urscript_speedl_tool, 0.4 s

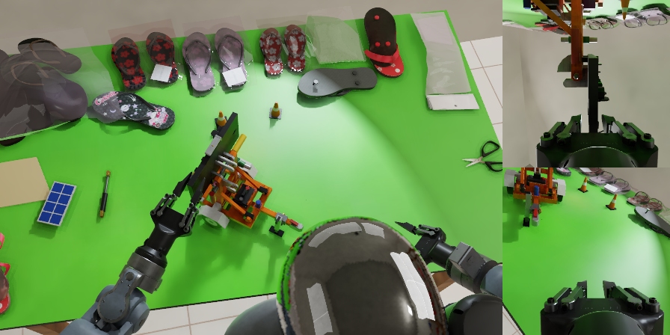R 335 1121 393, -49 60 63, 62 -27 74, 23. L -116 964 446, 46 -13 88, -89 -1 46, 30. Camera 1206, 0 90 44, 100 0 0

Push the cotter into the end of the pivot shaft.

speedl(in_tool([-0.081, 0.009, -0.023, 0.11, -0.24, 0.41]), a=5) # right
rq_move(199) # right
speedl(in_tool([0.000, 0.000, 0.000, 0.00, 0.00, 0.00]), a=5) # left
rq_move(181) # left
